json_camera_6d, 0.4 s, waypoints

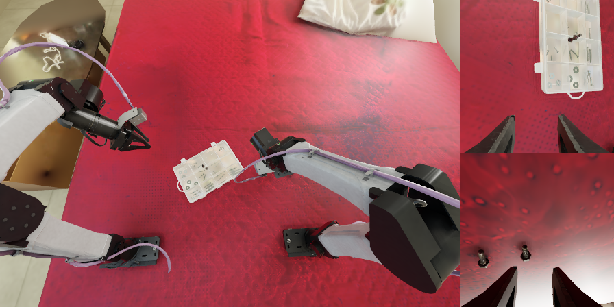R 207 35 618, 41 7 91, -28 -94 20, 27. L -280 -36 522, 61 33 72, 46 60 -66, 33. Camera 633, 0 -34 -94
{"right": {"position": [0.207, 0.035, 0.618], "rotation": [-0.864, 0.343, 0.368, -0.285, -0.937, 0.204], "gripper": 0.027}, "left": {"position": [-0.280, -0.036, 0.522], "rotation": [0.649, -0.730, -0.213, 0.459, 0.599, -0.656], "gripper": 0.033}}

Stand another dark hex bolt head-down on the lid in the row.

{"right": {"position": [0.213, 0.040, 0.616], "rotation": [-0.850, 0.374, 0.372, -0.299, -0.922, 0.244], "gripper": 0.028}, "left": {"position": [-0.281, -0.036, 0.522], "rotation": [0.650, -0.730, -0.213, 0.459, 0.600, -0.656], "gripper": 0.032}}
